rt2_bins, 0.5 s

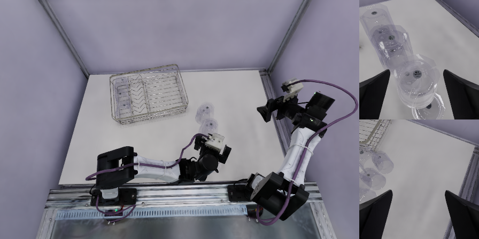R 298 -365 279, 85 40 -34, 43 -90 0, 90. L 187 -149 167, 87 -47 -17, -47 -88 1, 89. Camera -156 -6 947, 51 1 -86, -3 -100 -2

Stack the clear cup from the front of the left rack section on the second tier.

0 128 128 128 128 128 128 0 145 157 162 139 135 119 0
